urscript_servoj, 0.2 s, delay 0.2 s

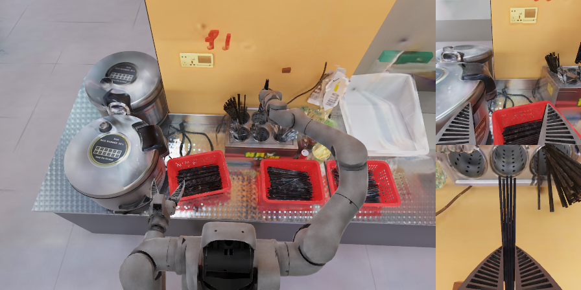R joints 53 -41 -118 -88 -57 6 40, 819 -186 456, 84 0 -55, 0 100 0, 15. L joints 126 -17 -6 -164 6 17 -20, 341 258 380, 93 -1 -36, -1 -100 -2, 119. Camera -102 16 1478, 50 3 -86, 4 -100 -1
servoj([0.9327, -0.7120, -2.0680, -1.5374, -0.9939, 0.1078, 0.7005]) # right
rq_move(224) # right
servoj([2.2031, -0.2978, -0.1092, -2.8641, 0.1036, 0.2965, -0.3414]) # left
rq_move(2) # left

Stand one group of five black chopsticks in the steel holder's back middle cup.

servoj([0.7179, -0.6016, -2.0321, -1.3224, -1.0509, 0.0841, 0.6153]) # right
rq_move(240) # right
